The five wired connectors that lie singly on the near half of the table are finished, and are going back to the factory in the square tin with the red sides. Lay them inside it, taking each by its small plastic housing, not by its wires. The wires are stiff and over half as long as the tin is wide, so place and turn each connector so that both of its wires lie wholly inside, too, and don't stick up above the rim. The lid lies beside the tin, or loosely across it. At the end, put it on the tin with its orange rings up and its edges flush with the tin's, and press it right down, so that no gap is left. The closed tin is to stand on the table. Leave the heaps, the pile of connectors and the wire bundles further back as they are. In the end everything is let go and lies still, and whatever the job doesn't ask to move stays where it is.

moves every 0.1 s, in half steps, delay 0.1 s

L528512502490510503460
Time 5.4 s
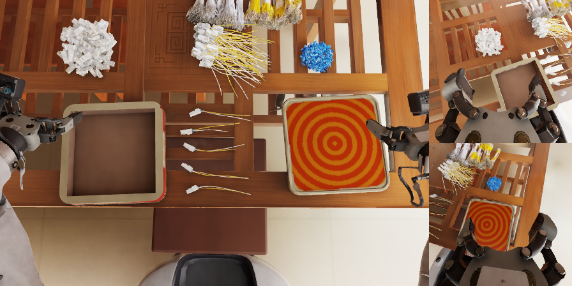C578 R586676306480559579597500525121e580670187 L416674310525559577596497472121e427668194

L556524506479520507460
L595536513469536514460
L619546514461546519460e437474578
L635550519460552525460e423460597
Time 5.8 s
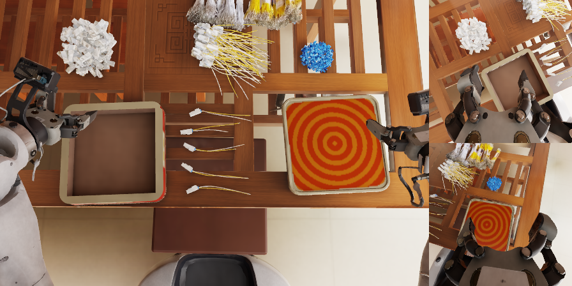C578 R586676306480559579597500525121e580670187 L426679310531571564592497460078e424667201

L629556515460554533468
L633556515463552536483
L623556516467552542494
L623556516471552544500e533396657
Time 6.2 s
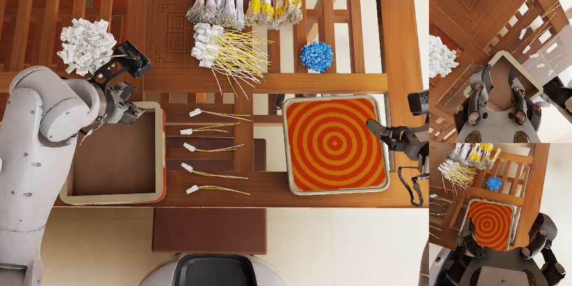C578 R586676306480559579597500525121e580670187 L457692313530592524569496427033e412653227

L617552520475552546500
L601550517483544539500
L587548514488534531500
L550546507493518520500e586460538
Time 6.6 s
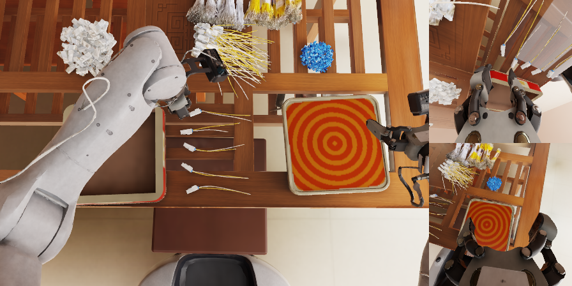C578 R586676306480559579597500525121e580670187 L479703316507600502542499409032e427638251

L530534502497510510500e547468521
L500518506499504508500
L502506500
hold
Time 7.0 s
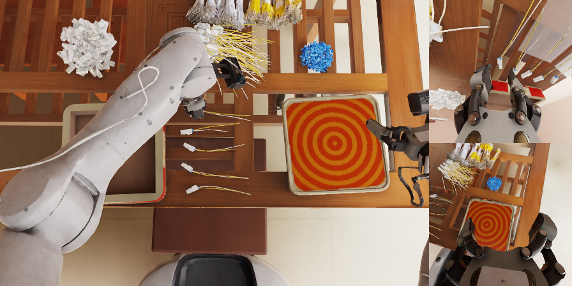C578 R586676306480559579597500525121e580670187 L484709317500600500536500407032e438633255

hold
hold
L500520498500498498500
L500540498500496500500
L496546496
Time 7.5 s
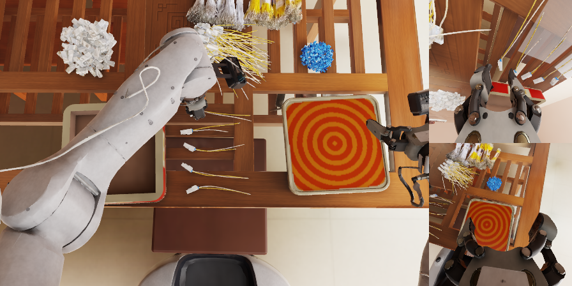C578 R586676306480559579597500525121e580670187 L485711318501600500536500407032e438633255

L500536496
L500518498500500500467
L498508498500500500467
L498502500500500500480
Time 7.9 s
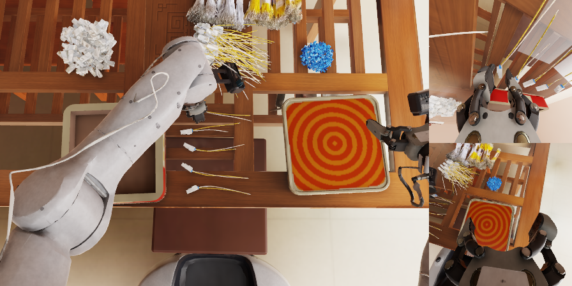C578 R586676306480559579597500525121e580670187 L484717317500600499537499407020e441634255

L496502500500500500491
L496502500500500500491
L496502500500500500491
L494476500
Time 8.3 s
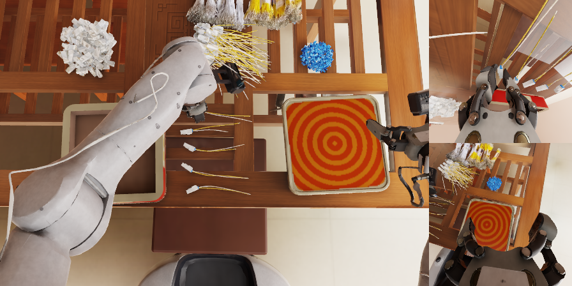C578 R586676306480559579597500525121e580670187 L485717317501600500537499407009e440634255

L492448497
L458432493502514498491e415478508
L423430485502526498491e381470504
L375460477502532504491
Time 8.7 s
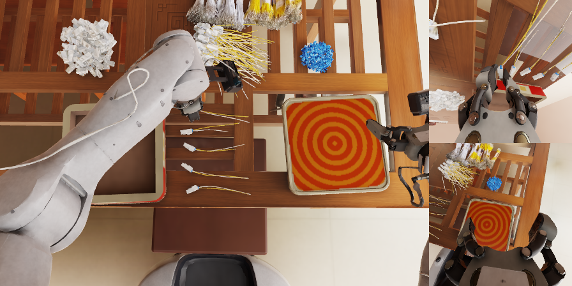C578 R586676306480559579597500525121e580670187 L483709315502600499533498406009e433632255

L370486471502536502491
L366502465500536500491
L366504465500536500491e389466456
L368502467500536502491e399458455
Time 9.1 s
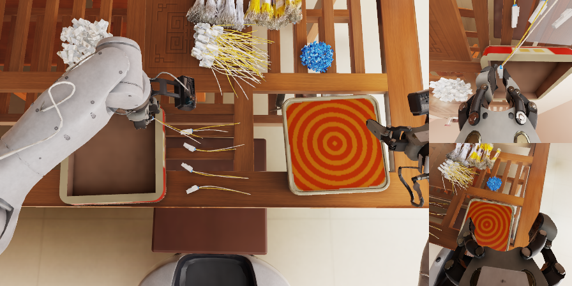C578 R586676306480559579597500525121e580670187 L457704310501600500508500400009e408629250

L366498469500536504491
L390498472500528502491
L401496479500524504491
L429496487502518504491
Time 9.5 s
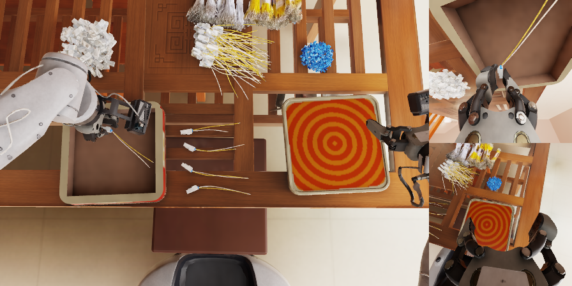C578 R586676306480559579597500525121e580670187 L433705304502600499484500401009e390615243

L444496492502512504491
L478498495e496474500
L492498499
hold
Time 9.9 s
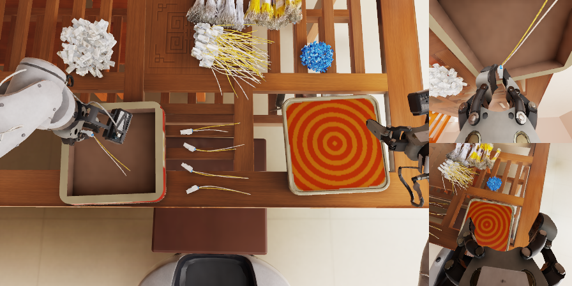C578 R586676306480559579597500525121e580670187 L423704301500600499474500403009e386604242

L504498500
L504498500
L504498500
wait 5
L500528500
L500556500
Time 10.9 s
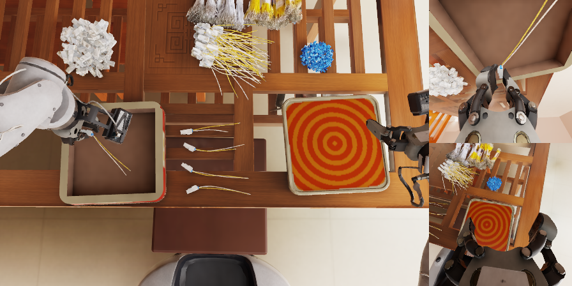C578 R586676306480559579597500525121e580670187 L423705302500600500474500403009e386604243

L498562496
L496552496e521508519
L496528498500500502514e515496515
L492508499500500504512
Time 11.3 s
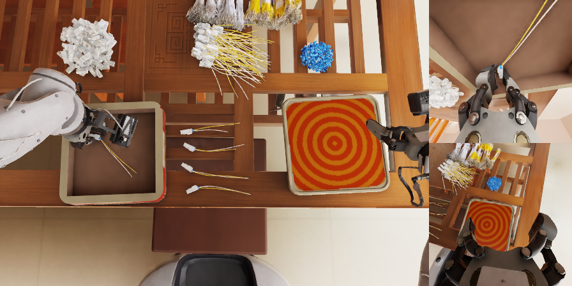C578 R586676306480559579597500525121e580670187 L424715301501600500474500403009e389607245

L496500500500500500510
L500500500
hold
L496500502
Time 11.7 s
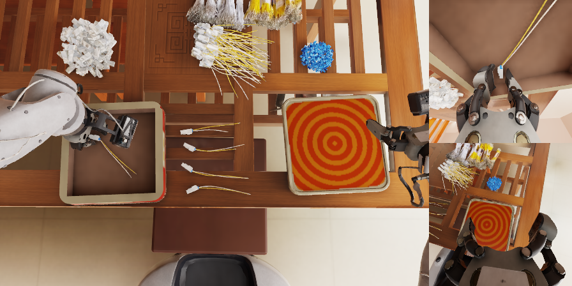C578 R586676306480559579597500525121e580670187 L423716301501600500474500403020e390607246

hold
L498474500
L502450500
L542438507500490500500
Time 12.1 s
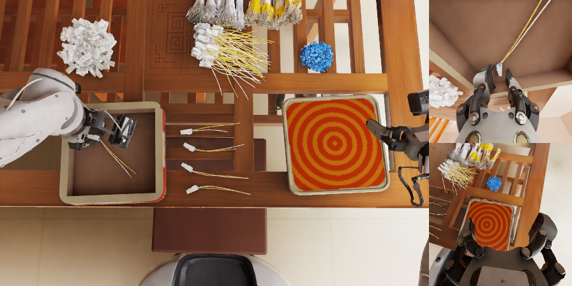C578 R586676306480559579597500525121e580670187 L423714301500600499474499404020e390606246

L582440508500482500500
L620464508502480498511e551476544
L632488509502476498511e567492551
L632500505500476500507
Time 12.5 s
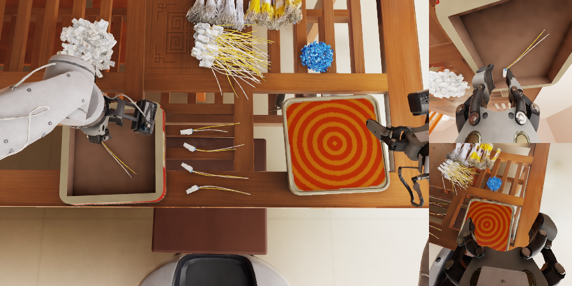C578 R586676306480559579597500525121e580670187 L439704303500600500489500401026e395601251

L634500505500476500500
L630500505498478500500
L628500505498478498500
L604510505500480498500e569542519
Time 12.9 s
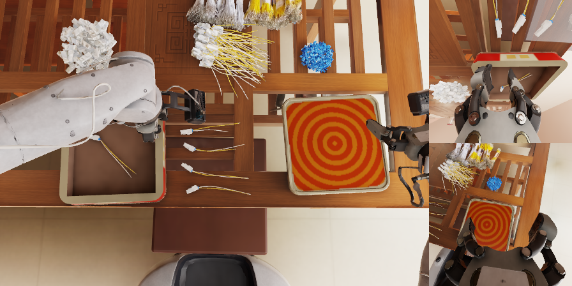C578 R586676306480559579597500525121e580670187 L465704304500600500508500400030e411604259

L584520502500486498500e559546510
L550532497498490498500
L526530498
L508518501
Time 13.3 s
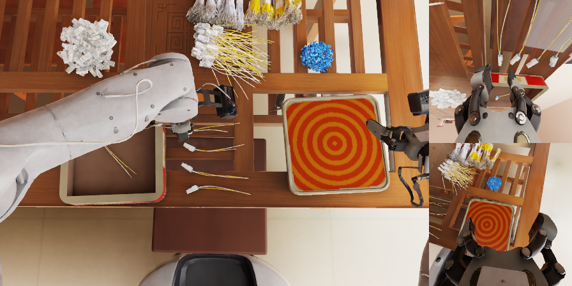C578 R586676306480559579597500525121e580670187 L479708305501600500517499401030e421610262

L504508500
hold
hold
hold
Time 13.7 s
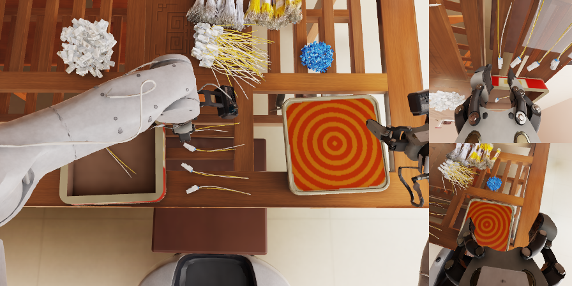C578 R586676306480559579597500525121e580670187 L479709305501600499517499402030e423612262

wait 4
L500520498500500500495
L500540498500500500495
L498544496
L498534498
L498518500500500500473
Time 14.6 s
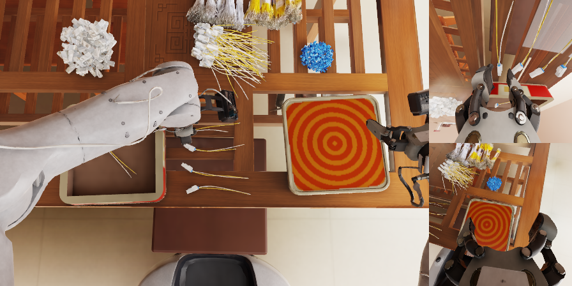C578 R586676306480559579597500525121e580670187 L479716305501600499517499401026e425615262

L500506498500500500473
L500500500500500500485
L500498500500500500491
L500498500500500500491
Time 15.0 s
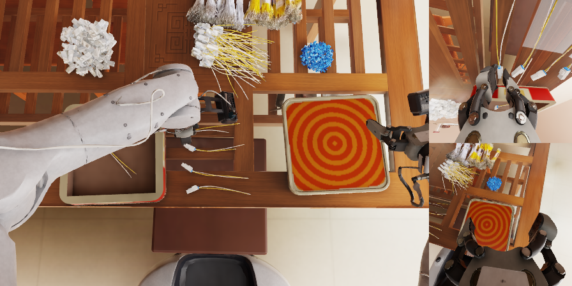C578 R586676306480559579597500525121e580670187 L479717304501600499517499401009e425615261

L500500500500500500491
L500474500
L500446500
L476416498502508500491
L450402493502518500491
L409438484502530500491e398470471
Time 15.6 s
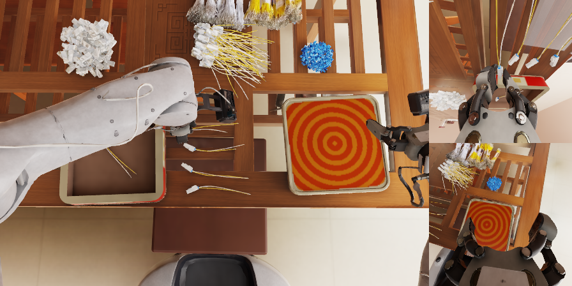C578 R586676306480559579597500525121e580670187 L476706303500600499512499401009e418610261

L381478476500540498491e387492452
L364508465498542500491
L368510465500542500491
L370512463500542500491
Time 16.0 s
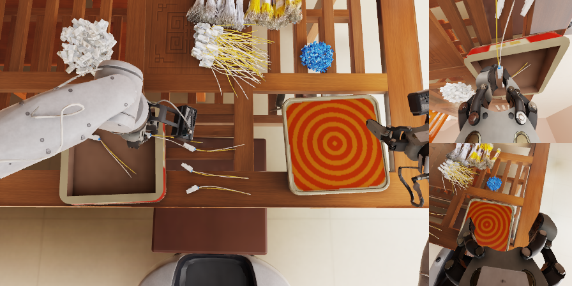C578 R586676306480559579597500525121e580670187 L453701298500600500482500402009e398606252

L372514465498540500491
L392512469498532500491
L411508476500526500491
L437502484500520502491
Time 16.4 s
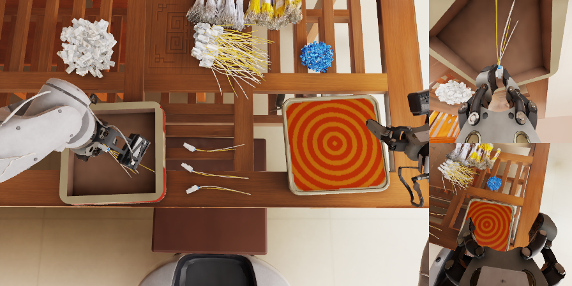C578 R586676306480559579597500525121e580670187 L431704292501600500455500411009e384603241

L453500489500512502491
L478500495
L490500497e500490500
Le504490504
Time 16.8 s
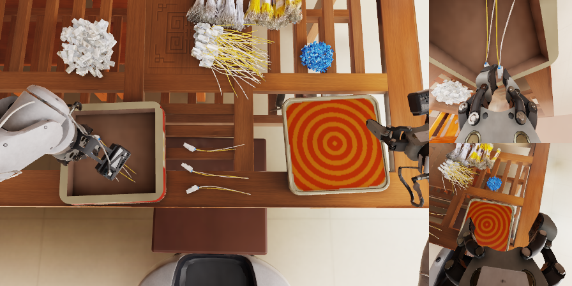C578 R586676306480559579597500525121e580670187 L423704290500600500448500414009e382599238

hold
hold
hold
hold
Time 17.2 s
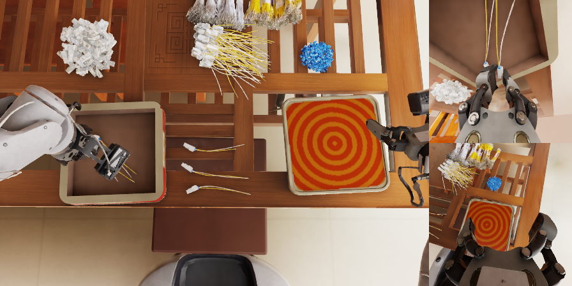C578 R586676306480559579597500525121e580670187 L423704290500600500448500414009e382598239

L502528500
L500556500
L494562496
L494550496e524504526
L498526500500500502514e519494519
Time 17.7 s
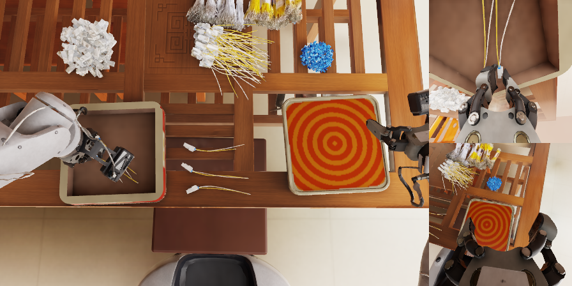C578 R586676306480559579597500525121e580670187 L424713290501600500448500414009e384601241

L494506500500500502512
L496500502500500500510
L496500502
L494500502
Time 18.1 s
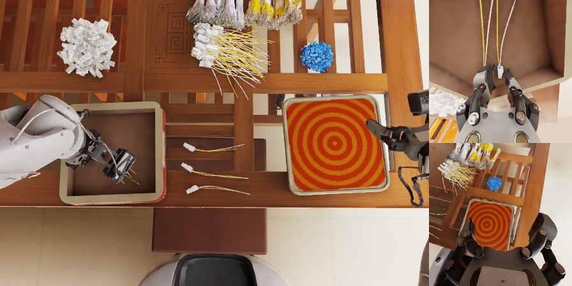C578 R586676306480559579597500525121e580670187 L424715290501600499448500415020e386600243

L494500502
hold
L508470501
L520442501500498500500
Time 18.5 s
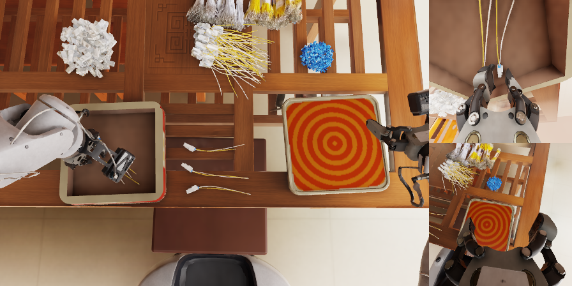C578 R586676306480559579597500525121e580670187 L423715290500600499448499415020e387600243

L575438511502496498500
L617448516502494500500e553468550
L652470512500496498511e585478572
L649488516500496500511
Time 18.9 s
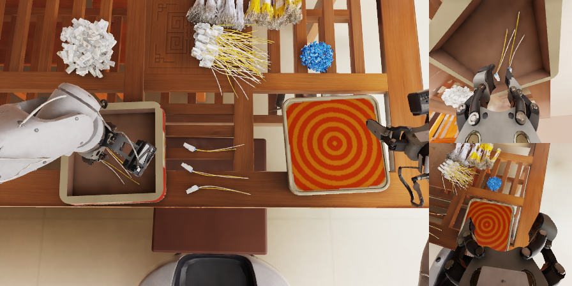C578 R586676306480559579597500525121e580670187 L440704291500600499453499412022e392596248

L650500512500496500507
L654502513500496500500
L632510509500496500500
L612518508500496498500
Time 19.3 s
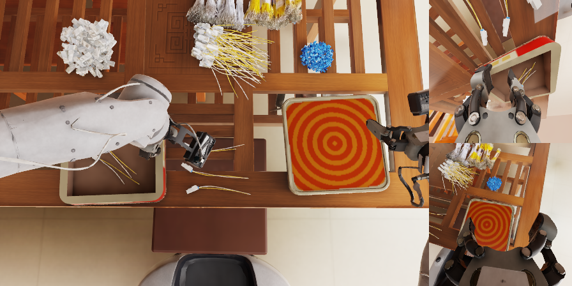C578 R586676306480559579597500525121e580670187 L469704294500600499456499410030e412596260

L568528505
L540530501
L514520501
L508508499
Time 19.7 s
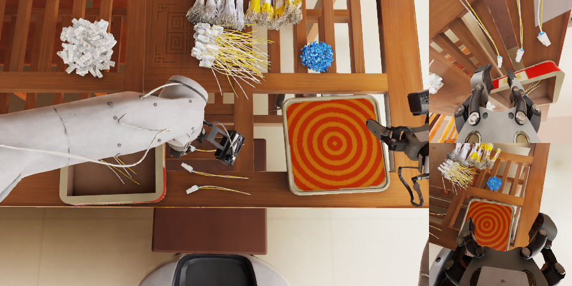C578 R586676306480559579597500525121e580670187 L481709295500600499458499409030e423601263

hold
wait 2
L500520500
L498540500
L496544496
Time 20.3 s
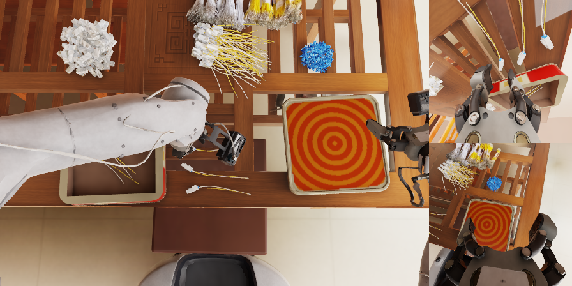C578 R586676306480559579597500525121e580670187 L481711295501600500458500409030e424603263

L496536496
L498520498500500502469
L498508500500500502469
L500500500500500500481
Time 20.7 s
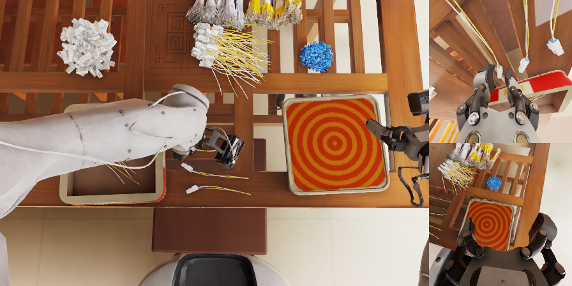C578 R586676306480559579597500525121e580670187 L481717295500600499458499409014e426607263

L500500500500498500491
L500500498500498500491
L500500498500500500491
L498474498
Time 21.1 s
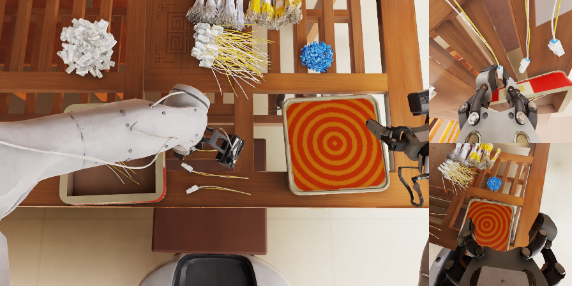C578 R586676306480559579597500525121e580670187 L481717295500600500458500409009e426606263

L496448500
L466426496500502500491
L435418484500506498491
L398448473502510500491
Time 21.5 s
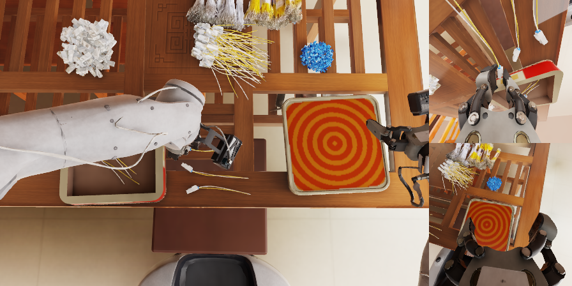C578 R586676306480559579597500525121e580670187 L477707293500600499456499410009e419600262

L378482466502512500491
L369504457498512500491
L369506459500510500491
L374504459500510500491
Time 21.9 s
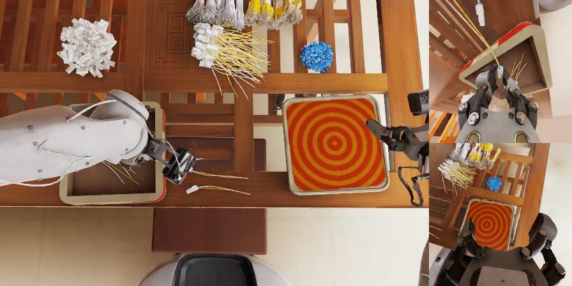C578 R586676306480559579597500525121e580670187 L453703286500600500448500415009e399594253

L378504460498510500491
L396504467500508500491
L414504472500506500491
L441502480e478474470
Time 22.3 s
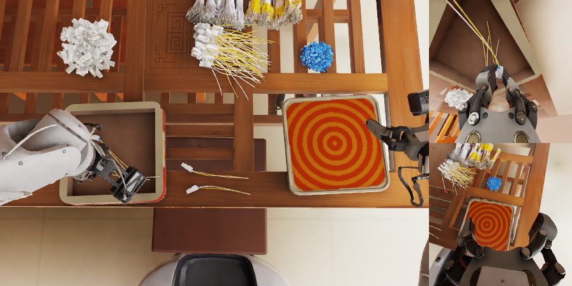C578 R586676306480559579597500525121e580670187 L431704279500600499441500419009e383593240

L459500487500502500491e493470487
L478496496
L494498500
hold
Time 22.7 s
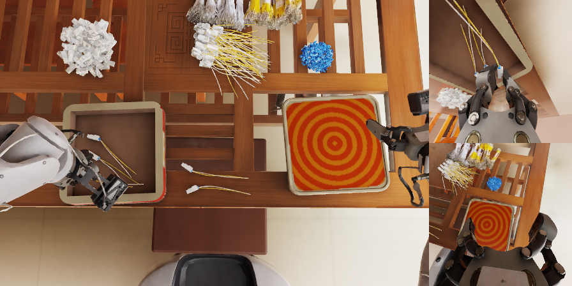C578 R586676306480559579597500525121e580670187 L424704277500600499439499420009e381589236

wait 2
L500528500
L500556500
L496560496
L498550496
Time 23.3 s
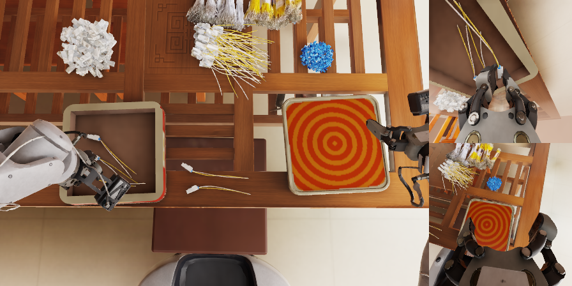C578 R586676306480559579597500525121e580670187 L424711277501600500440500420009e382591238

L500528498500500502514e517502519
L500510498500500502512e511494513
L498500500500500500510
hold
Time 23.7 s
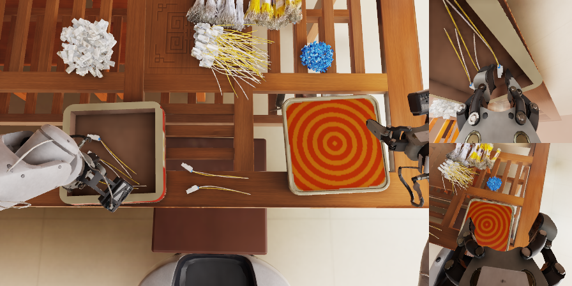C578 R586676306480559579597500525121e580670187 L424715277500600499440500420019e385593242

hold
hold
hold
L510470503
L520442503
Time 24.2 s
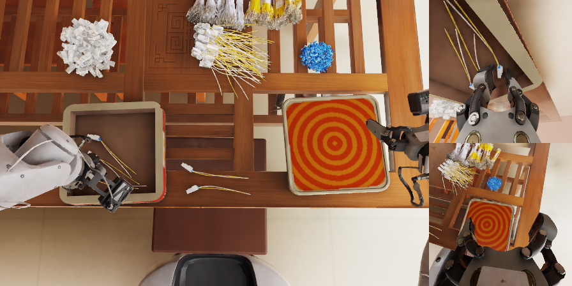C578 R586676306480559579597500525121e580670187 L424715277500600499440499420020e385592242

L571438511
L615448516
L647470514500502498511e585488574
L651490516500500500511e603500579
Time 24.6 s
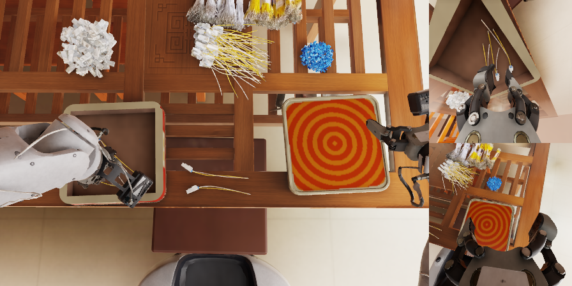C578 R586676306480559579597500525121e580670187 L439704278500600499442499419022e390589246

L649500514500502500507
L649502514
L628510511500500500500
L610518510
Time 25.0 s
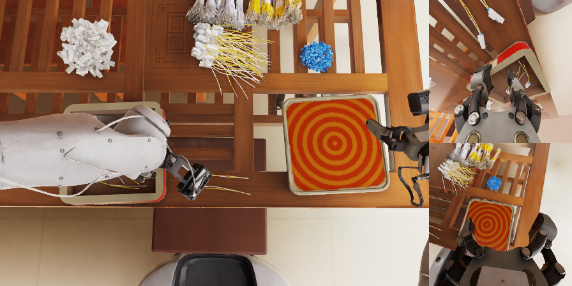C578 R586676306480559579597500525121e580670187 L465704281500600499442499419030e408590258

L568528503
L540530501
L514520499
L508508499
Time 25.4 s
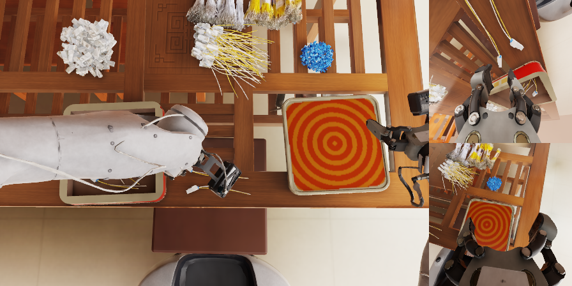C578 R586676306480559579597500525121e580670187 L479708283500600500442500418030e422595263

L504502498
L504500498
L504500498
L504500498
hold
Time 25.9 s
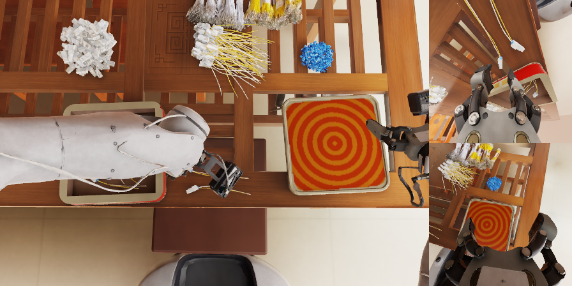C578 R586676306480559579597500525121e580670187 L480709283500600500442499418030e422596263

hold
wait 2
L498520498
L496540498500504500500
L494544496
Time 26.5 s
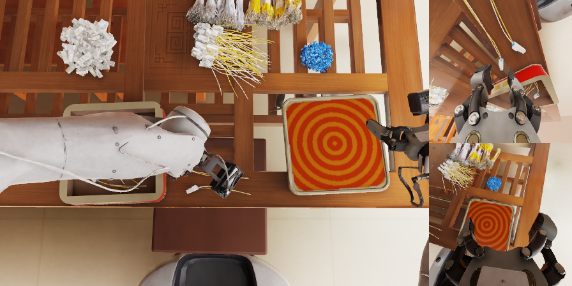C578 R586676306480559579597500525121e580670187 L481711283500600500441500419030e423597263

L496536498
L498520500500500500469
L498508500500500500469
L498502500500500500481
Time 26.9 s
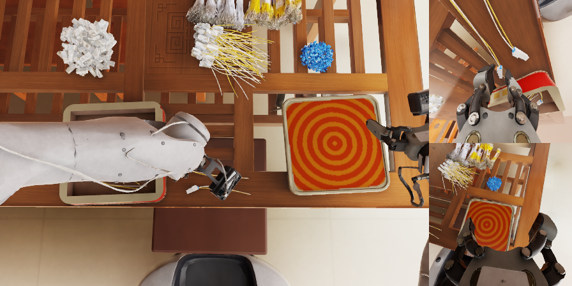C578 R586676306480559579597500525121e580670187 L480717283500600500440500420014e424601264

L498500500500500500491
L498500500500500500491
L498500500500498500491
L496474502
L494444502500500500491
L462424523502518500491
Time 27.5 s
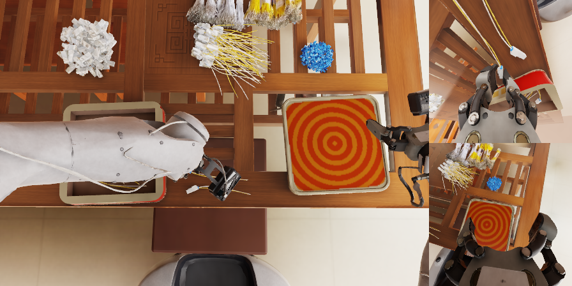C578 R586676306480559579597500525121e580670187 L480714282500600499441499420009e422599263

L431420539502534500491
L394452559502544500491
L379486564500552500491
L365506563500554502491
